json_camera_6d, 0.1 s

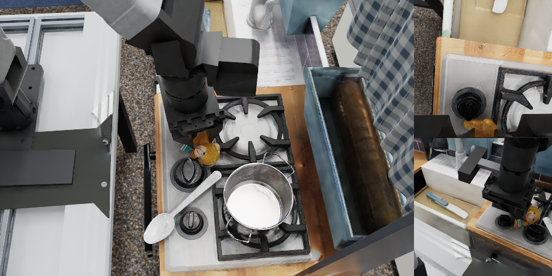R -11 6 639, 6 29 95, 97 -24 1, 22. Camera 745, 1 -46 -89
{"arm": {"position": [-0.011, 0.006, 0.639], "rotation": [-0.230, -0.926, 0.300, 0.971, -0.238, 0.009], "gripper": 0.022}}

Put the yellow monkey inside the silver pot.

{"arm": {"position": [-0.028, -0.009, 0.613], "rotation": [-0.209, -0.941, 0.267, 0.978, -0.197, 0.071], "gripper": 0.000}}
